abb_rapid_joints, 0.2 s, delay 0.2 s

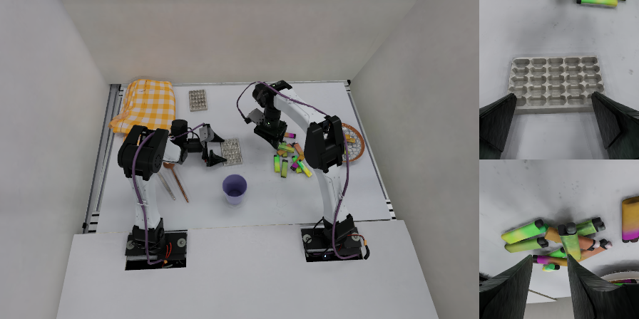R joints 26 132 119 -82 -1 -29, 362 -142 70, -11 -2 -99, 82 -56 -8, 38. L joints -12 122 49 43 70 28, 364 74 27, 11 -98 -18, -99 -11 0, 90. Camera -153 38 917, 47 -3 -88, -4 -100 2
T_ROB_R: MoveAbsJ [26.1,132.4,118.8,-82.0,-1.1,-29.5], vmax, fine, tool0;
T_ROB_R: g_MoveTo 37.5;
T_ROB_L: MoveAbsJ [-12.0,121.5,48.9,43.2,69.5,28.5], vmax, fine, tool0;
T_ROB_L: g_MoveTo 89.9;

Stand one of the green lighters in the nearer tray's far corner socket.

T_ROB_R: MoveAbsJ [27.4,128.1,116.5,-78.1,0.5,-42.7], vmax, fine, tool0;
T_ROB_R: g_MoveTo 36.1;
T_ROB_L: MoveAbsJ [-12.2,122.1,48.4,42.0,68.6,29.2], vmax, fine, tool0;
T_ROB_L: g_MoveTo 89.6;
